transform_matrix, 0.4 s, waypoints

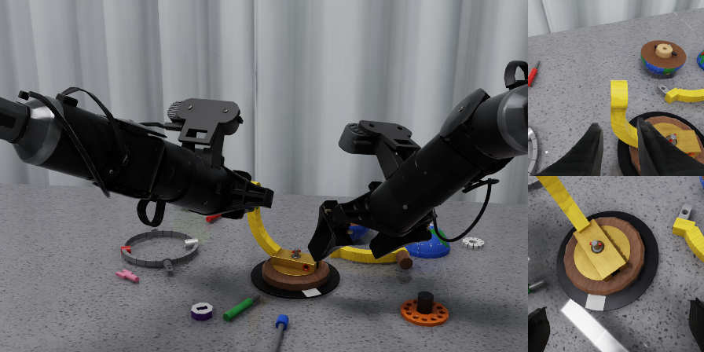R 394 -96 67, 37 53 -76, 64 -74 -20, 96. L 414 43 113, 83 -29 -47, -32 -95 2, 23. Camera -311 -83 391, 94 12 -32, 13 -99 0
right matrix: 0.675 0.640 0.368 0.394 0.414 -0.741 0.529 -0.096 0.611 -0.205 -0.765 0.067; gripper: 0.096
left matrix: 0.452 -0.318 0.833 0.414 -0.135 -0.948 -0.288 0.043 0.882 0.018 -0.471 0.113; gripper: 0.023

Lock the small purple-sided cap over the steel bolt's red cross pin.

left matrix: 0.506 -0.186 0.842 0.412 -0.077 -0.982 -0.170 0.076 0.859 0.021 -0.511 0.137; gripper: 0.024
